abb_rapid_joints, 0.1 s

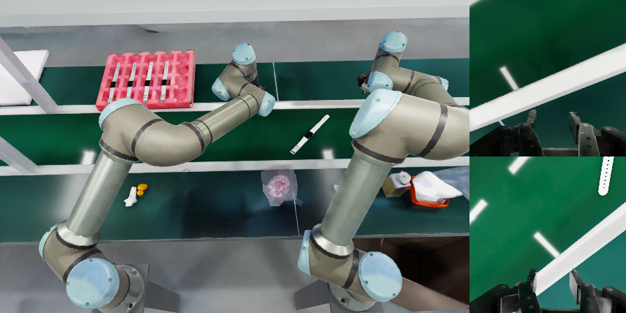R joints 66 -57 84 -130 -96 20, 719 -580 123, 17 -17 -97, 70 72 0, 45. L joints 50 -36 55 -129 -85 -13, 782 -88 83, 31 -14 -94, 43 90 0, 45. Camera -99 -4 1026, 51 0 -86, -2 -100 -1
T_ROB_R: MoveAbsJ [65.9,-56.8,83.6,-130.5,-95.5,20.0], vmax, fine, tool0;
T_ROB_R: g_MoveTo 45.1;
T_ROB_L: MoveAbsJ [49.7,-36.1,55.4,-129.0,-85.5,-13.4], vmax, fine, tool0;
T_ROB_L: g_MoveTo 45.4;

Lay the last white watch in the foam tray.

T_ROB_R: g_MoveTo 44.6;
T_ROB_L: MoveAbsJ [42.3,-35.5,55.4,-129.7,-85.6,-13.4], vmax, fine, tool0;
T_ROB_L: g_MoveTo 45.3;
